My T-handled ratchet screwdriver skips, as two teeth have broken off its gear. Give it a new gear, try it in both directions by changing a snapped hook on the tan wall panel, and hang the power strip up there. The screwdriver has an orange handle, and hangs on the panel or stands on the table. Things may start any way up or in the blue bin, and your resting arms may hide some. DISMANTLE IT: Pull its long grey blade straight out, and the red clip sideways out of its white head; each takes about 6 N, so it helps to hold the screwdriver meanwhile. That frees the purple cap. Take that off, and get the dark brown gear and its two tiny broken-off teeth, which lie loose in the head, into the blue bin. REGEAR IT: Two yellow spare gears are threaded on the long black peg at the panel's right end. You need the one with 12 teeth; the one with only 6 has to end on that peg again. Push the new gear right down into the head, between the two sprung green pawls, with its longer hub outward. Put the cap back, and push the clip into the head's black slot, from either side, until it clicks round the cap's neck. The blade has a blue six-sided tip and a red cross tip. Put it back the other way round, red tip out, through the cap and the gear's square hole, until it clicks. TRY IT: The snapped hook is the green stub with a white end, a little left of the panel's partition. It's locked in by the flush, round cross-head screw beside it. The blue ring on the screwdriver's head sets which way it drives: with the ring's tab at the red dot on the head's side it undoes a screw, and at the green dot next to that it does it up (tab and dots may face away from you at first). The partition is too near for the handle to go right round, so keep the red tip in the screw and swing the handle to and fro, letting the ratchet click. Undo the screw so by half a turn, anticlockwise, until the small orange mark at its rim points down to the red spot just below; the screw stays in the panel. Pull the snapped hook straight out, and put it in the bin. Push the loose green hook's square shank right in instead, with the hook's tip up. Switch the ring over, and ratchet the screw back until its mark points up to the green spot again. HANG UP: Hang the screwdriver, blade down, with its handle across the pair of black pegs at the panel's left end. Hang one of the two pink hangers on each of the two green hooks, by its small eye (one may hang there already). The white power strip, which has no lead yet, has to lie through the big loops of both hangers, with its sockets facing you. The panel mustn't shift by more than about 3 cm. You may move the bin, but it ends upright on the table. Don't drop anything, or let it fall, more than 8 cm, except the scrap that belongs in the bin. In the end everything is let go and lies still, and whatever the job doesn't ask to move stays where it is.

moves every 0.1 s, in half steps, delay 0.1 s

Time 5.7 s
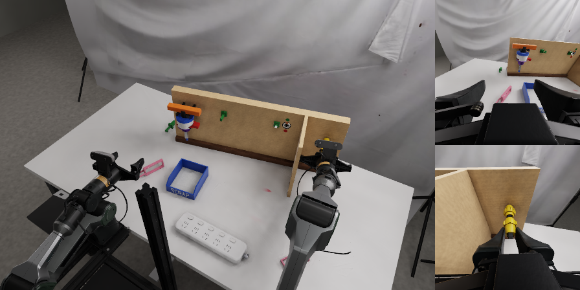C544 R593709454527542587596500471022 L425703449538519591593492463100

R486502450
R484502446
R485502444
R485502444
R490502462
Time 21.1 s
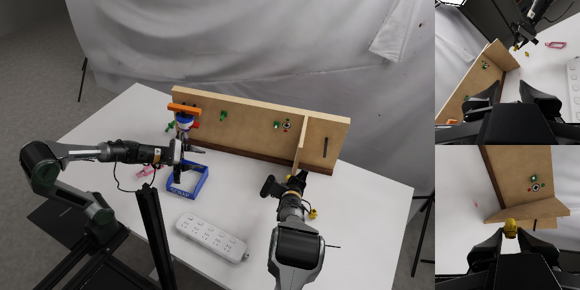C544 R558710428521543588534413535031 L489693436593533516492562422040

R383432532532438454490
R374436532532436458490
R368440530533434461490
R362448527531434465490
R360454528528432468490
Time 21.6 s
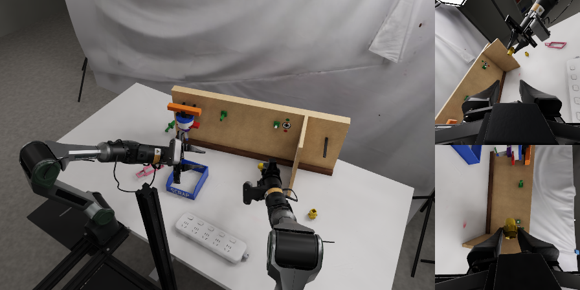C544 R535700433489524596492403523031 L489693436593533516492562422040

R359460525526430472490
R356466519525428473490
R369478505520434479490
R385488494516440484490
R425490492510462492490
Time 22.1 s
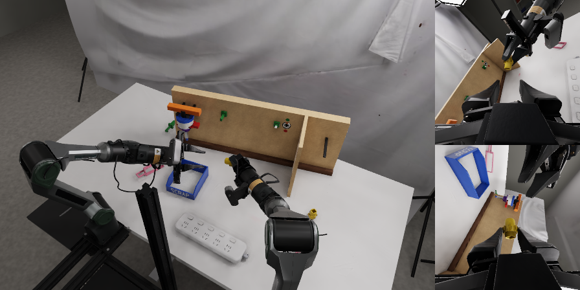C544 R509696436450517585468405500031 L489693436593533516492562422040

R460490497505480499490
R482490503503492502490
R490488505502496504490
R490488505502496504490
R491488507
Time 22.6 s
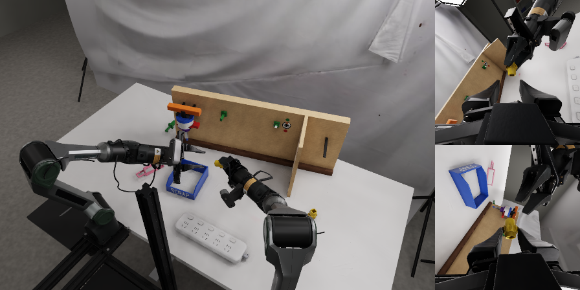C544 R505696436444517581466406496031 L489693436593533516492562422040

R493490503
R495496501
R496498500
hold
hold
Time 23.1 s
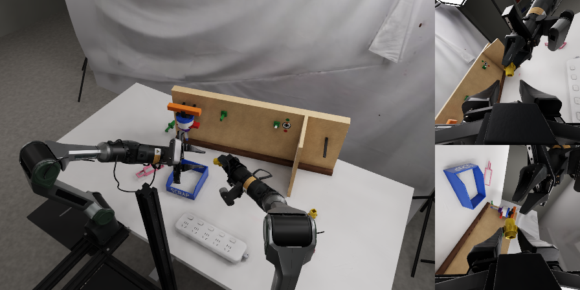C544 R504695436442515580467406494031 L489693436593533516492562422040

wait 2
L521508503
L544514505501502498500
L558516509
L560516513
L540510510
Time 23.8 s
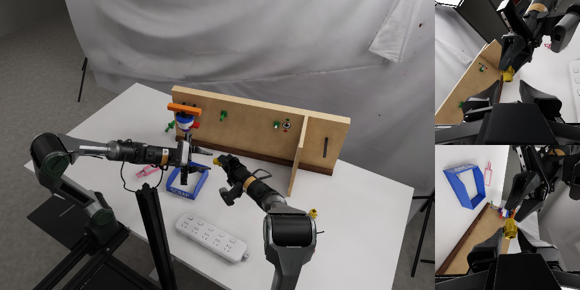C544 R504695436442515580467406494031 L498695436594532514490562422040

L518506509
L503502507
L500502504
L500502504
L500502504
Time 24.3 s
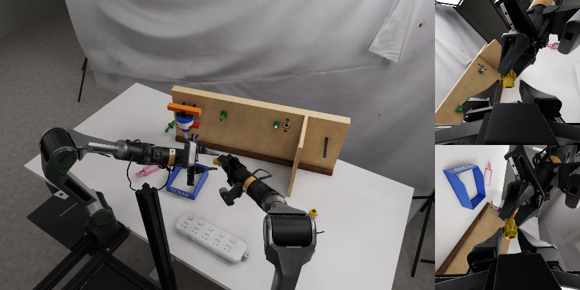C544 R504695436442515580467406494031 L500696436594532515491562422040

L500500504
hold
hold
hold
hold
L500500500500500500460
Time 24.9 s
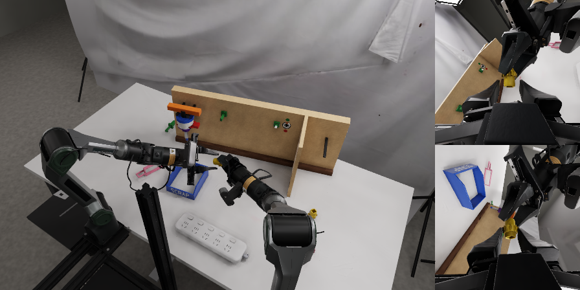C544 R504695436442515580467406494031 L500696437593532515491562422040

L500500500500500500460
L500500500500500500476
L500500500500500500479
L500500500500500500479
L500500500500500500479
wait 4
R502500501500500500521
R502500501500500500521
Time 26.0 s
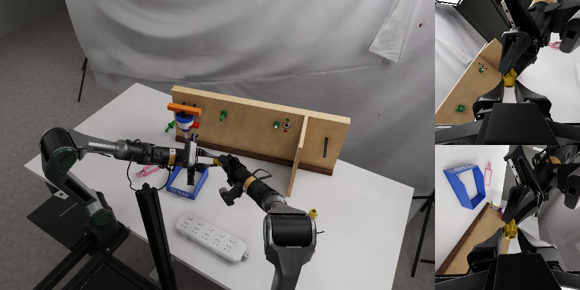C544 R504695436442515580467406494034 L500696437593533515491562422022

R500500500500500500516
hold
hold
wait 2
R518498478
R533496457
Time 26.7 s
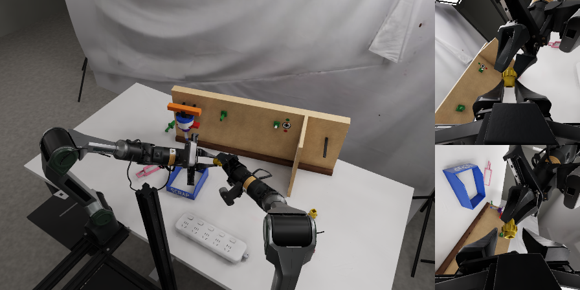C544 R504695436442515580467406494051 L500696437593533516491562422022

R546492434 L514510499515508509490
R551492426 L527520498530514516490
R569506432490504494490 L540534496547520526490
R587522440480508486490 L545542494558524532490
R614544461470520475495 L546546493561528534490
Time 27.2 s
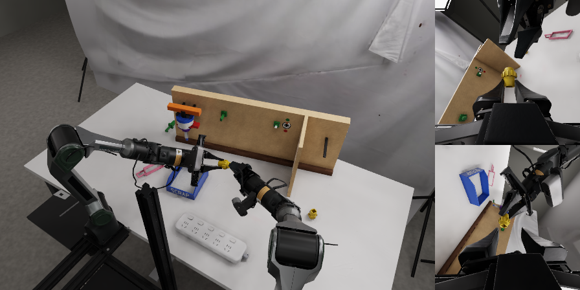C544 R517693423444519581465407497041 L506701436590540514476575438022

R634560475465530469500 L547546491561528534490
R646568501467544462500 L546546490562530533490
R653562522475552457500 L544546489563532531490
R649558531481556454500 L542544488563534531490
R645560531480556451500 L540544487563534531490
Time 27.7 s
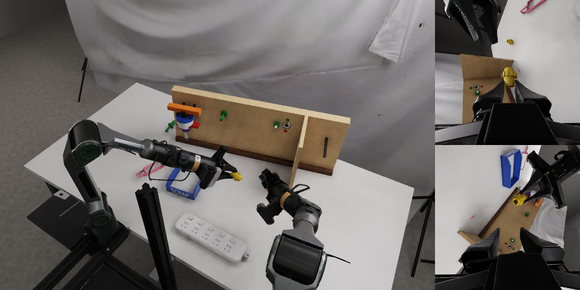C544 R544704423474546585446420526041 L516711433583554514449584481022

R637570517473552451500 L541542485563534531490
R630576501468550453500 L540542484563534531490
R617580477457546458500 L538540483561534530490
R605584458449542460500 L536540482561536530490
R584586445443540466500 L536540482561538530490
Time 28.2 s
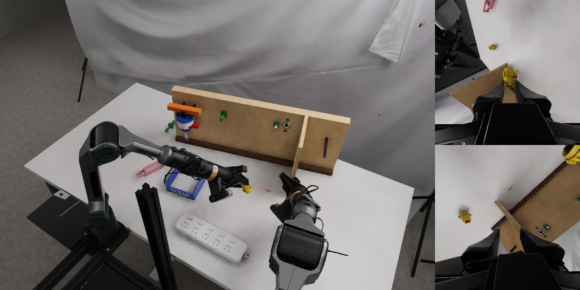C544 R568719422519565573439450561041 L525720428575564519434569529022

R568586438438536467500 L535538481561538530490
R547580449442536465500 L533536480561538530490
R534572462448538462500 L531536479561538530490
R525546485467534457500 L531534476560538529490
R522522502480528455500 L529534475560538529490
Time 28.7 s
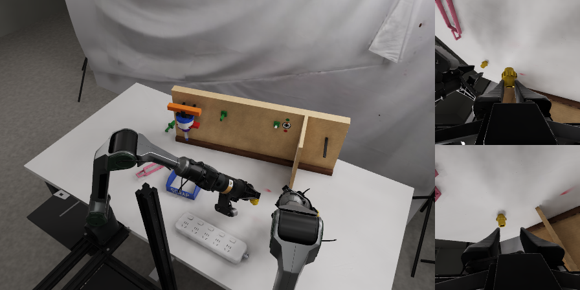C544 R575734415549578539448490585041 L533729422567570525437535569022

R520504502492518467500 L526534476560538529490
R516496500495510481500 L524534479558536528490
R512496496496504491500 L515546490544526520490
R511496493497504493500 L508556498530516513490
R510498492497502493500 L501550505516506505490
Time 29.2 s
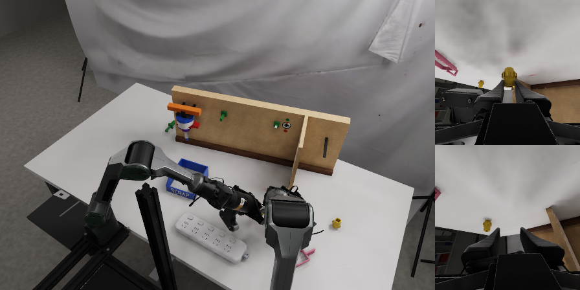C544 R576735417560572534453498588041 L537739417563571532453502588022

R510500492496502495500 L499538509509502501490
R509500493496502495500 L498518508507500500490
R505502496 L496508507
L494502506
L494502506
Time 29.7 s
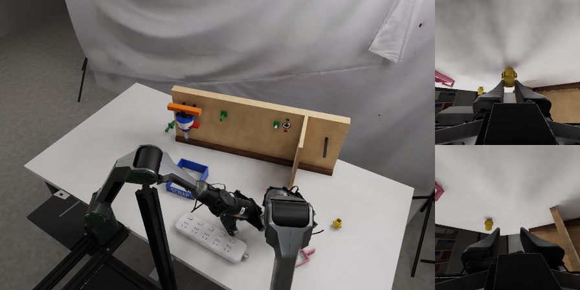C544 R578735416563571532454500589041 L538744417563570533454500589022

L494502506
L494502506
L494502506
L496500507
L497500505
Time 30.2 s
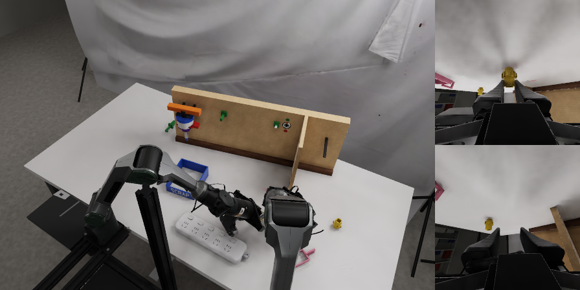C544 R578735416563571532454501589041 L537744417563570534454498589022

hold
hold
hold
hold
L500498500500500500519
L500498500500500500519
